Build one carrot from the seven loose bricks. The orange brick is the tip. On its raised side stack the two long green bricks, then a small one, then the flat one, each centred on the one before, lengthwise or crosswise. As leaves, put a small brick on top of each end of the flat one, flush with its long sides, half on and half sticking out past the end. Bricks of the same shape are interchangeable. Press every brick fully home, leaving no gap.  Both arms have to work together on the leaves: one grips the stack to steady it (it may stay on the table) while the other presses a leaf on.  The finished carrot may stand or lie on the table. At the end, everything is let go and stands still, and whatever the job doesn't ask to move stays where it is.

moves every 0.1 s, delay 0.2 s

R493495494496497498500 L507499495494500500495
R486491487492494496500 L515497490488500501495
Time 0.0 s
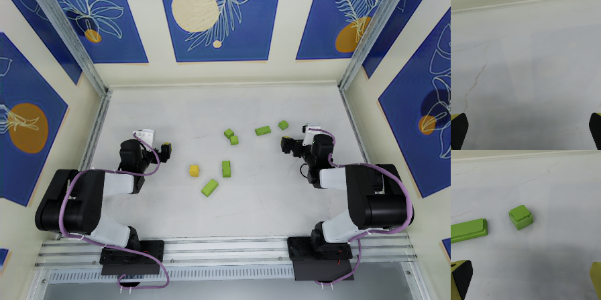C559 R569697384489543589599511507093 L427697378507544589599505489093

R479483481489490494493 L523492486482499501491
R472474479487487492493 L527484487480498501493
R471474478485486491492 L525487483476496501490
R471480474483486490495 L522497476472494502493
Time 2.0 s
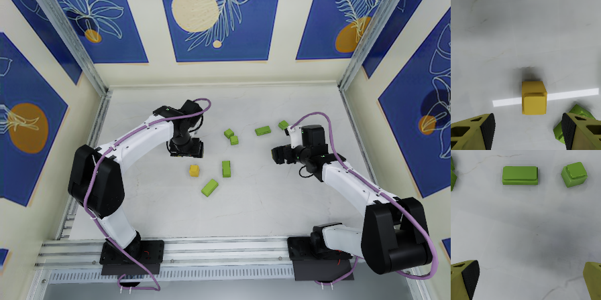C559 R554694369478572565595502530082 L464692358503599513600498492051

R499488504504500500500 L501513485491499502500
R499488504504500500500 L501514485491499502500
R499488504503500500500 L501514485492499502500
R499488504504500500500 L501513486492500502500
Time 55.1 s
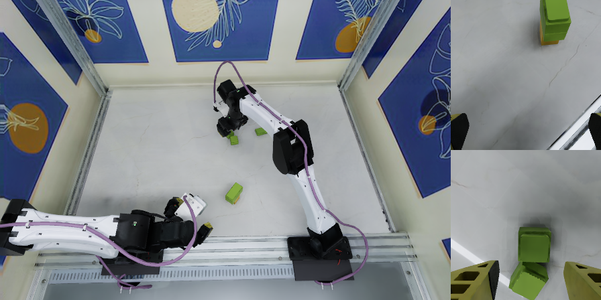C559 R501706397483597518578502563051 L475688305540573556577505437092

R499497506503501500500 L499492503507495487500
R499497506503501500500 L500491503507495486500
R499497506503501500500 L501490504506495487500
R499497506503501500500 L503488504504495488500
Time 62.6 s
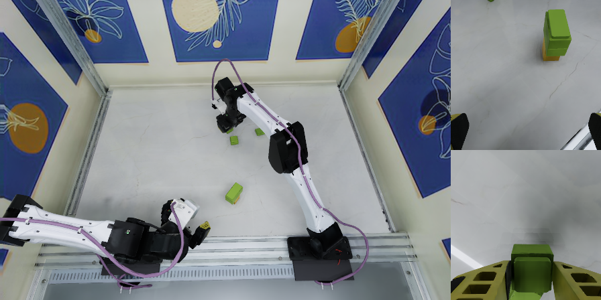C559 R499703402483596522579500562031 L474687305547559565581501441092

R512483443495493496490
R500473464502494501490
R493462474508494506490
R492461476511494507490
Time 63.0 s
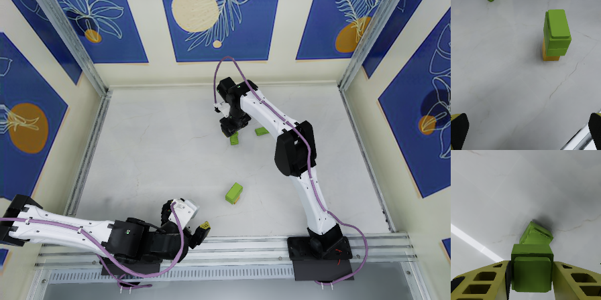C559 R504699388489599511577501564031 L474687305547559565581501441092

R498467465508494506490
R495470474508494505490
R493470475508495506490
R495472472508495506490
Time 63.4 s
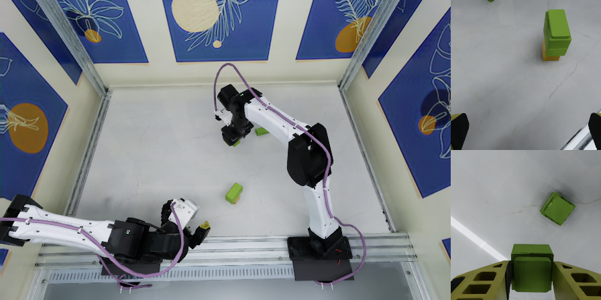C559 R505695376487598513574501567031 L474687305547559565581501441092

R499474462506495505490
R497472472507496505490
R495471474507496506490
R497474471506497506490
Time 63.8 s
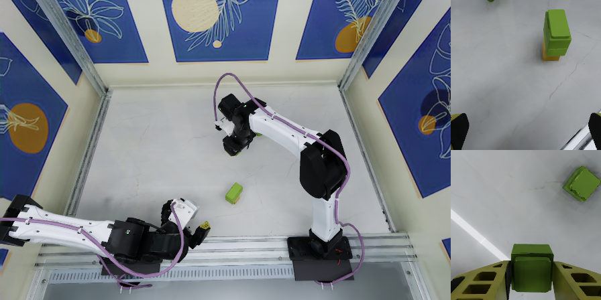C559 R506693367486598513571501571031 L474687305547559565581501441092

R500477461505496505490
R499476470505497505490
R498475471506497505490
R499477469505498505490
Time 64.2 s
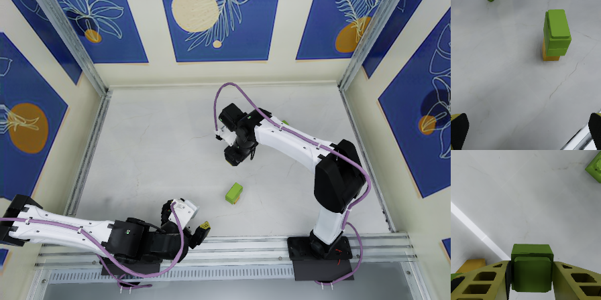C559 R507690354483598514567501575031 L474687305547559565581501441092

R502480460505497504490
R501479470505498504490
R501480471505498504490
R502482473504499503490
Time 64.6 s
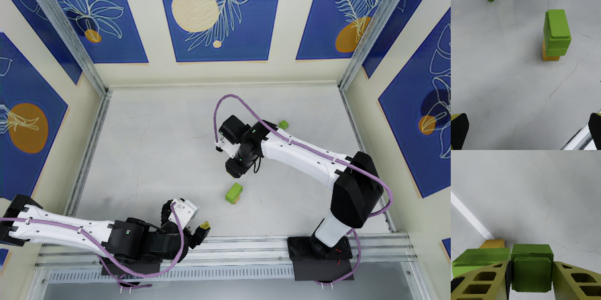C559 R507688342480597514563502578031 L474687305547559565581501441092

R504485468503499502490
R504484471503499503490
R505485481503500502490
R504493489
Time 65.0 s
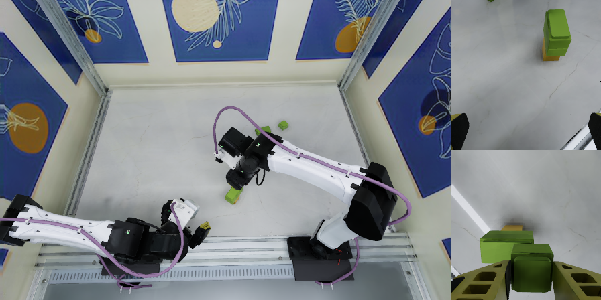C559 R507686333478597514560502580031 L474687305547559565581501441092

R502499494502501500490
R501502495
R497499498
R496498500503501501490
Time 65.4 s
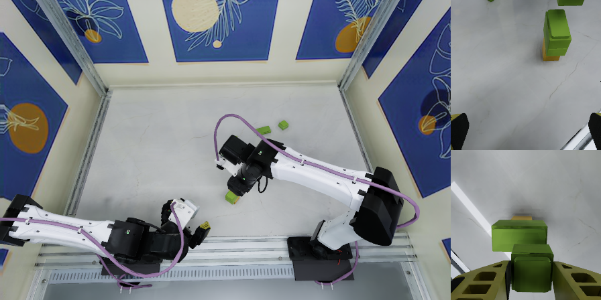C559 R508687328479597513560502580031 L474687305547559565581501441092

R495499500503500501490
R495500500
R496503500
R497502500
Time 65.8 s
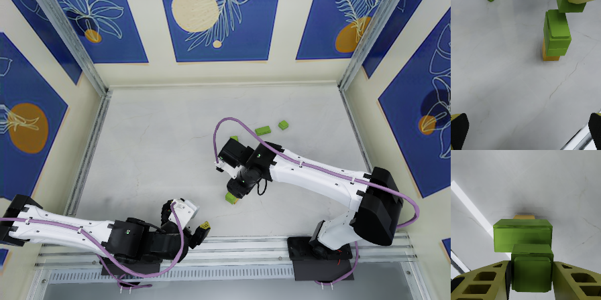C559 R507689327479597513560502580031 L474687305547559565581501441092

R497499501
R496496502
R497495502
R498496502
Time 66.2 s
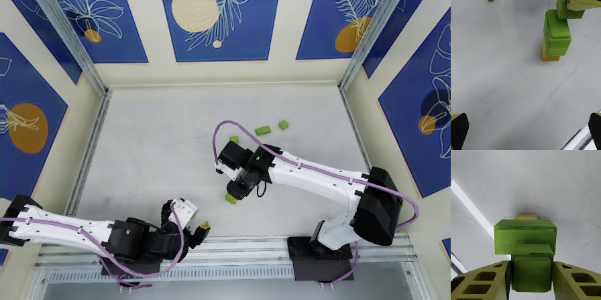C559 R507690327479597513560502580031 L474687305547559565581501441092

R498496502
R498496502
R498496502
R498496502
R498496501
R498496501
R498496501
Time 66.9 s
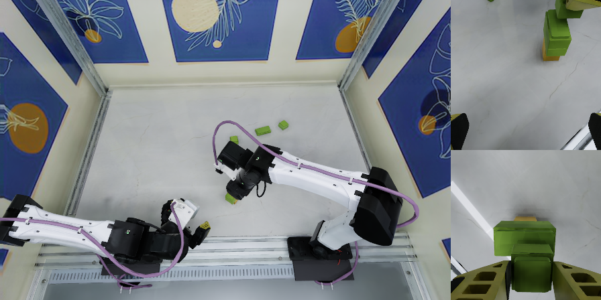C559 R507690327479597514560501580031 L474687305547559565581501441092

R498496501
R498496501
R498496501
R498496501
R498496501
R499496501
R499496501
R498496501
R499496501
R499496501
R499496501
R499496501
R499496501
R496499501
R495502502
R493504502501499502490
R492506502
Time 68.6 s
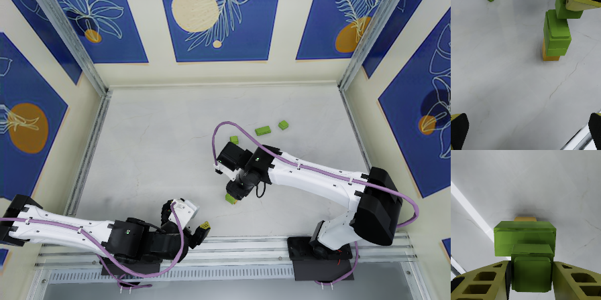C559 R507690327480597515560500580031 L474687305547559565581501441092

R493509501501498502490
R495511500
R498512499
R500512497
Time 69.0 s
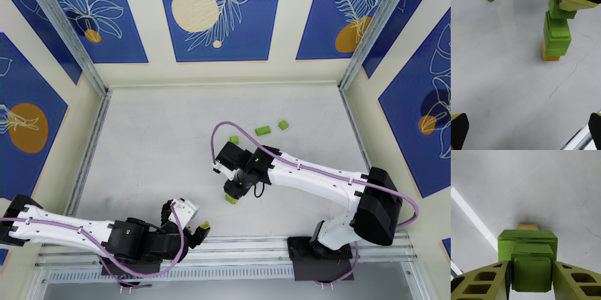C559 R504690328476596517559500581031 L474687305547559565581501441092

R502511497
R503512496498499498490
R503512497498499497490
R504512497498499497490
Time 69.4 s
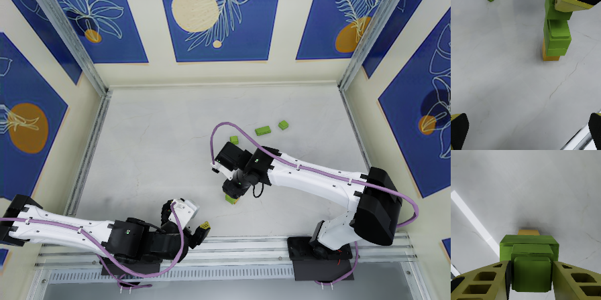C559 R503690328474595518559501581031 L474687305547559565581501441092

R503511497498499497490
R503511497498499498490
R503511497498499498490
R503511497498499498490
R504511496498499497490
R504511496498499497490
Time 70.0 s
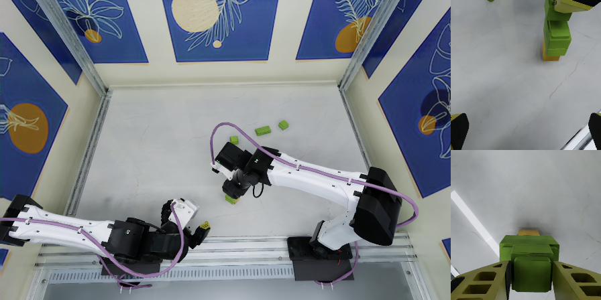C559 R503690328474595518559501581031 L474687305547559565581501441092

R503509497498499498490
R503508497
R503508497
R503507497
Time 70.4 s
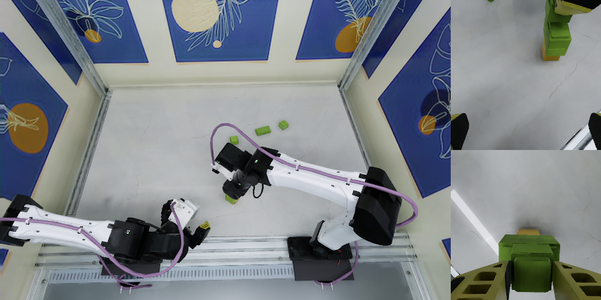C559 R503691328475595518559500581031 L474687305547559565581501441092

R502506497
R502506498
R502506498
R502506498
R502506498
R502506498
R502506498
R501505498
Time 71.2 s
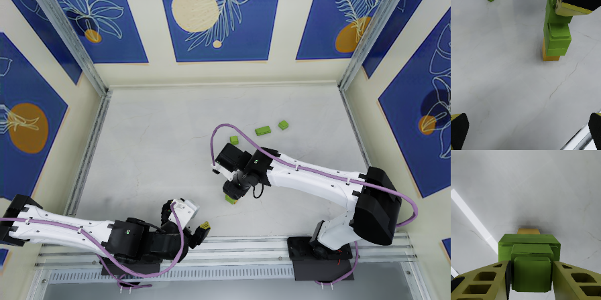C559 R503691328475595518559500581031 L474687305547559565581501441092

R500502499
R500501499
hold
hold
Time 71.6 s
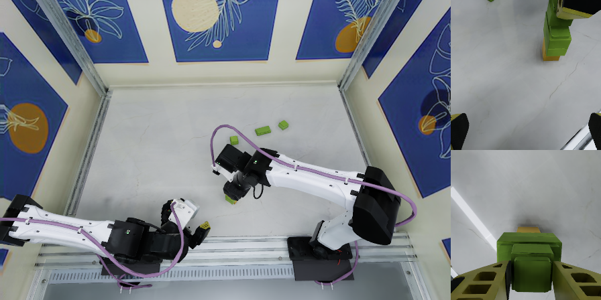C559 R504692328476596517559500581031 L474687305547559565581501441092

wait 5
R500500499
R500501498
hold
hold
R499499499
R498499499
R499499499
R499499499
R499499499
R499499499
R499499499
R499499499
hold
hold
hold
hold
R500504500499500499490
R500508500498500497490
R501514499497500495490
R502519499496500494490
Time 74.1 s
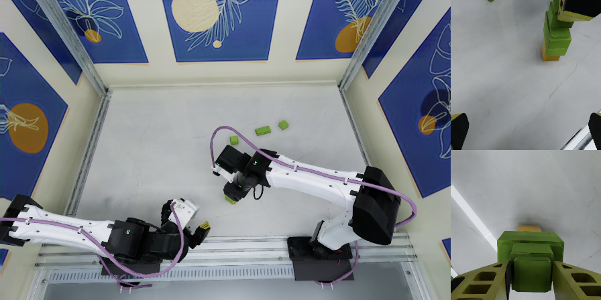C559 R504693327477596516558500581031 L474687305547559565581501441092

R508521496495500492490
R513523492494500490490
R516526490493500489490
R518527490493500488490
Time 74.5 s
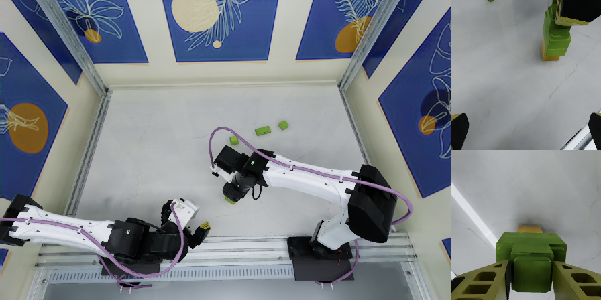C559 R504695327478596516558500581031 L474687305547559565581501441092

R520529488492500487490
R523530487492500486490
R525531485491500485490
R526533484491500485490
R528534483491500484490
R530535482490500483490
R530535482490500483490
R530535482490500483490
R530535482490500483490
R530535482490500483490
R530535482490500483490
R530535482490500484490
R530535482490500484490
R529534483490500484490
R529533483490500484490
R522525487493500488490
R515517491495500492490
R509510495497500495490
R502502499500500499490
R503502498499500499519
R504503498499500498519
R504503498499500498514
R504502498
R504502498 L509500503504499497500
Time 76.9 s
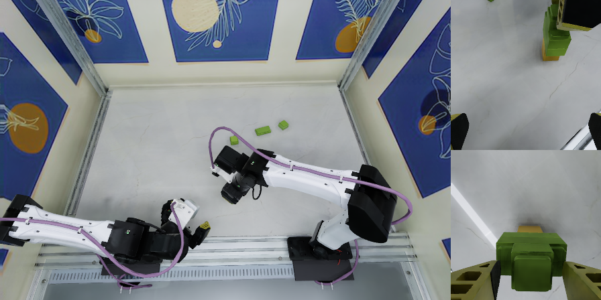C559 R504695327478596515558500581048 L474687305547559565581501441092

R504502498 L517501507508499494500
R503494498501500501500 L528501511514499490500
R503487499502500503500 L535499515518499488500
R502477499504500506500 L541493516520499484500
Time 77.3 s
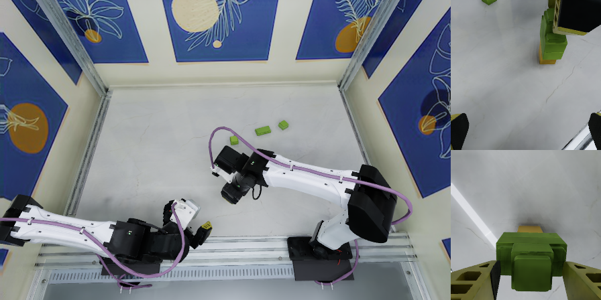C559 R504695327478596515558500581048 L476688305549556566580499441092

R502468499506500509500 L546486517521499480500
R508470511504496506500 L547481517521499477500
R514476523501492502500 L547477518521498475500
R518489534499487497500 L540475517518498475500
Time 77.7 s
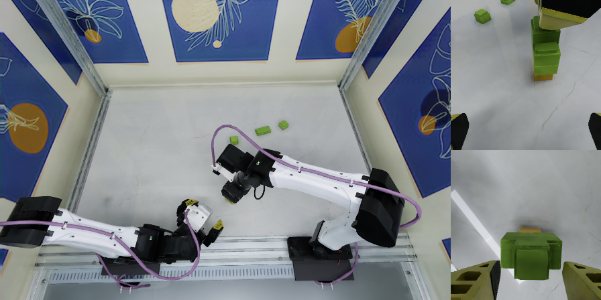C559 R503691327474595518558501581048 L484694309552545573580506440092

R519494542499485495500 L533475516516498475500
R518501539498481494500 L525478516515499477500
R518504536498479494500 L516476511511499480500
R518502537498478494500 L510472506508499483500
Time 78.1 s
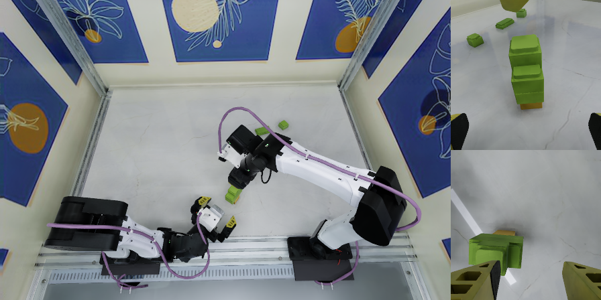C559 R508687339472595517552500586048 L495697313556527579580508440092

R518501537499478495500 L506470502504500485500
R518502538499478494500 L502480501503500490500
R519503536499479494500 L500489501502499495500
R520504536498479493500 L499492501502499496500
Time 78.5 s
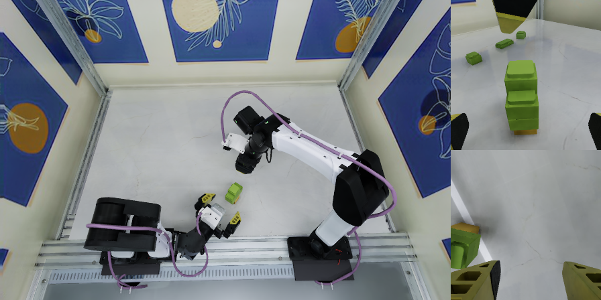C559 R513689352475596511536498593048 L499693315558515580581503441092

R521504535498479493500 L499495501
R522504536498480493500 L499496501
R523505534498480493500 L498498501
R524505534499480492500 L498499501
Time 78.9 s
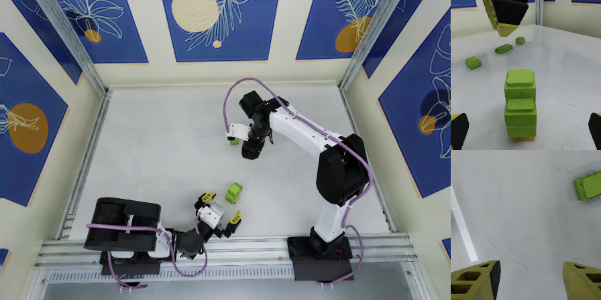C559 R518691366480598508519496598048 L499691315559512580581500441092

R525506534499480491500 L498499501
R527506534499481490500 L498500501
R528507534499482490500 L498500501
R530508533499482489500 L498500501
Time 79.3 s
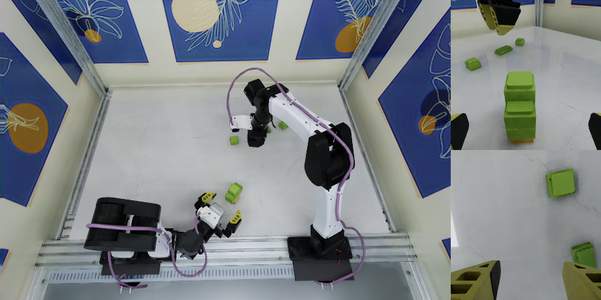C559 R522693379483598507501493600048 L499690315559511580581500441092

R531508532499482489500 L498500501
R530511531498482489500 L498500501
R530513527496483489500 L498500501
R528514521495485489500 L498500501
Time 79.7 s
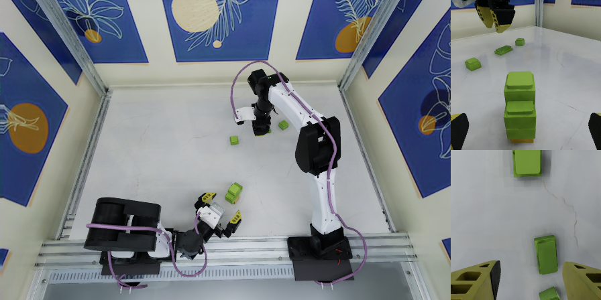C559 R526695393488599509484489598048 L499690315559511580581500441092

R526513513494488490500
R523515502493492492500
R519516495492495493500
R517517491492497494500
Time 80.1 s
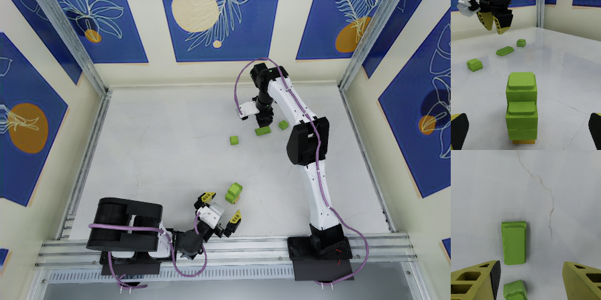C559 R530699404493599510471488595048 L499690316558511581581500442092

R515516494493499495500
R515515495494500496500
R514515496494500497500
R515515497495500497500
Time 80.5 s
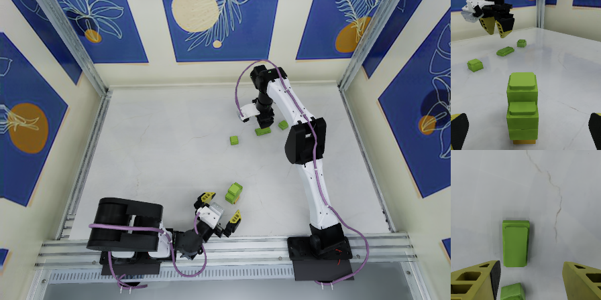C559 R531702404495600507467492594048 L499690316558511581581500442092

R515516497495500497500
R514515497495501496500
R513514497495501497500
R512513497496501497500
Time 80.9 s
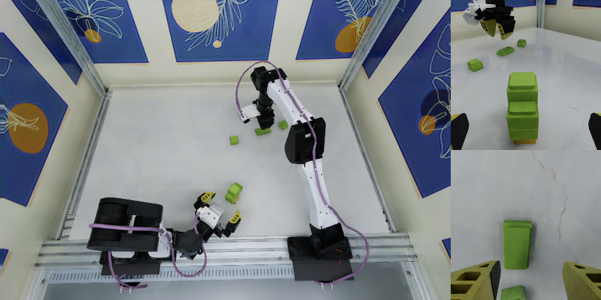C559 R532704404496600506466493594048 L498690316558511581581500442092

R512509498496501497500
R512507498497501497500
R512507498497501497500
R512506497497501497500
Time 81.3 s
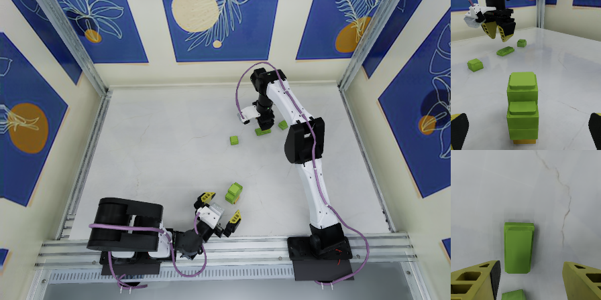C559 R532705404496600505466494594048 L498690316558511581581500442092

R512506497497501497500
R512506497497501497500
R512507497497501497500
R511507497497501497500
R510506497497501498500
R509505497497500498500
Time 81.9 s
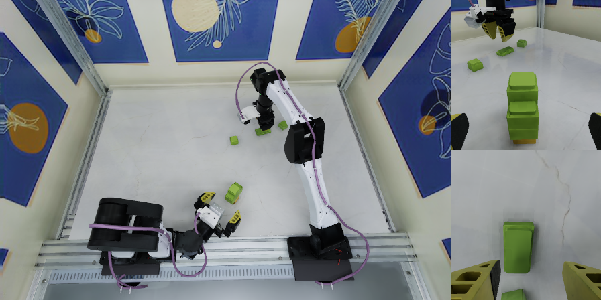C559 R533706404497600505466494594048 L498690316558511581581500442092

R509505497497500498500
R509505497497500498500
R509505497497501498500
R509505497497501498500
R508505497497501498500
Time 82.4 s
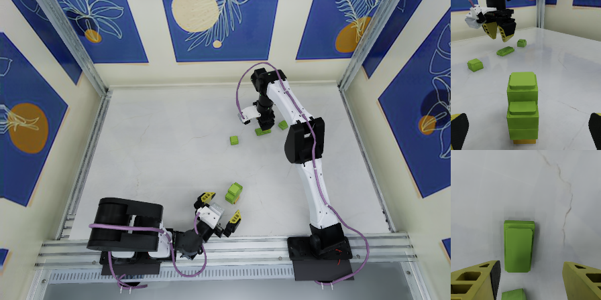C559 R533706404497600505466495594049 L498690316558511581581500442092

R506505496497500498500
R505505496497500499500
R505504496497500499500
R505504496497500499500
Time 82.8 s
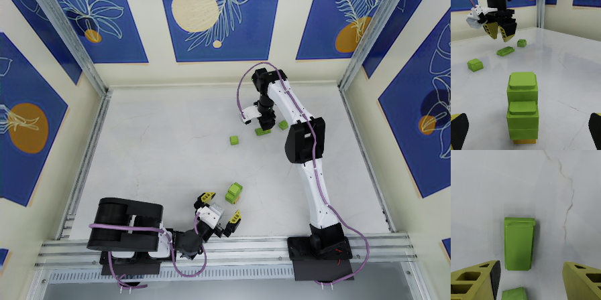C559 R534706404497600505466495594049 L498690316558511581581500442092

R505504496497500499500
R505504496497500498500
R506504496497501498500
R506504496497501498500
R505503496497501499500
R505503496
R505502496
R509506495497503499500
R513509495497506499500
R512514495496506498500
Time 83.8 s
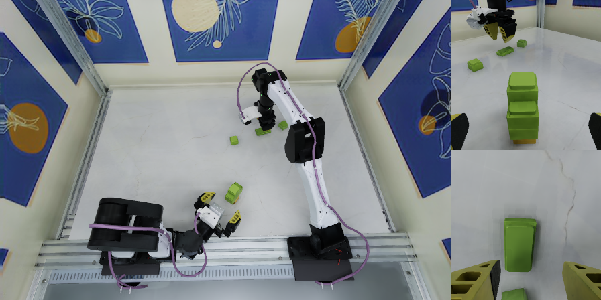C559 R534706404497600504466495594049 L498690316558511581581500442092

R509510500499505499500
R504506504501504500500
R503507502
R503506501
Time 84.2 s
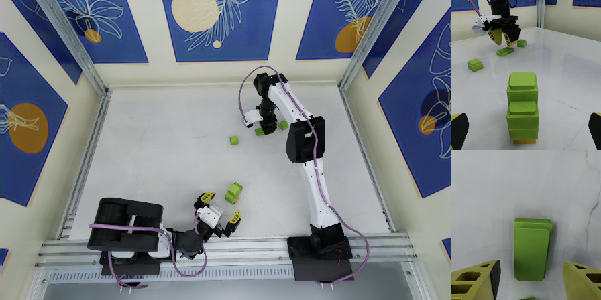C559 R537712402499600500469500595049 L498690316558511581581500442092

R503508500499503499500
R503509500499503499500
R503509501499503499500
R503512500498502499500
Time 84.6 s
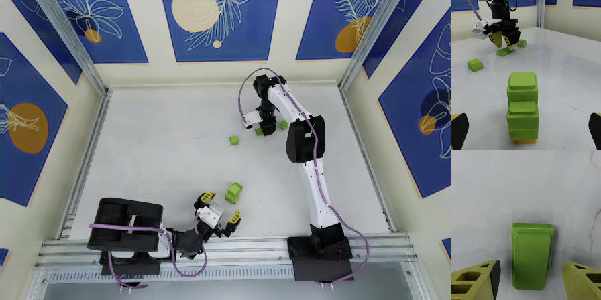C559 R537714402499600500469500595049 L498690316558511581581500442092

R503513499498502499500
R503511499498502499500
R503508499498502499500
R503507498498502499500
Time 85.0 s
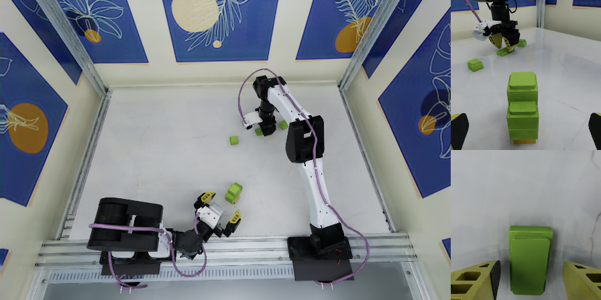C559 R536715403499600500469500595049 L498690316558511581581500442092

R504506498498502499500
R504505499498502499500
R504505499
R503505499
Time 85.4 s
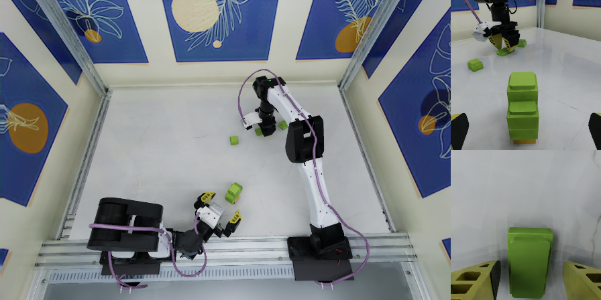C559 R536716403499600499469500595049 L498690316558511581581500442092

R503503499
R503502499
R503502499
R503502499
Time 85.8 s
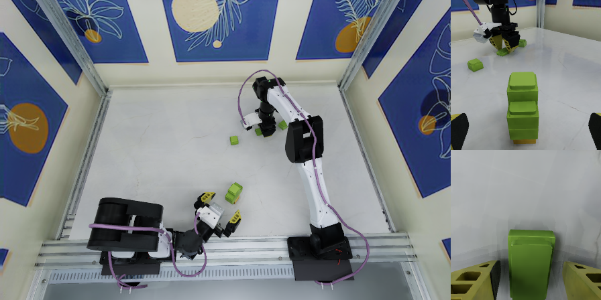C559 R537716403499600499469501595049 L498690316558511581581500442092

R503501499
R503502499
R503501499
R503501499
R503502499
R503502499
R503502499
R503501499
R503501499
R503501499
R503501499
R503501499
R503501499
R503501499
R502501499499502500469
R502501498499501500469
R501502497499501499484
R501502497499500499488
R500502497499500499488
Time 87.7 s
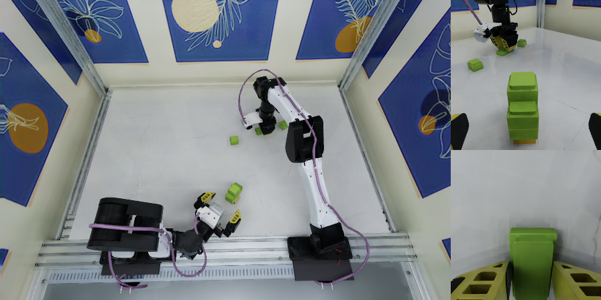C559 R537716403499600499471500596030 L498690316558511581581500442092

R500502497499500500488
R500502497
R500502497
R500502497
R501502497
R500485496
R500469496
R495455482500507500490
R490451466499514500490
R487460450497516500490
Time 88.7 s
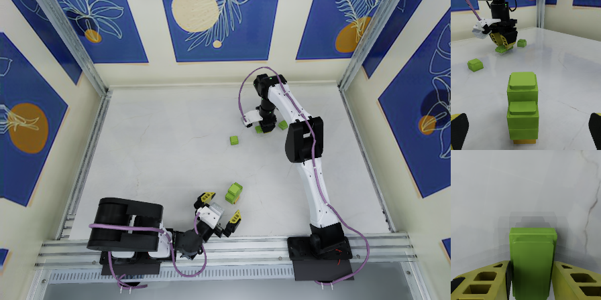C559 R537712404499600501472499596030 L498690316558511581581500442092

R480457453502516501490
R474460458506515502490
R473465464508515503490
R475471466508516503490
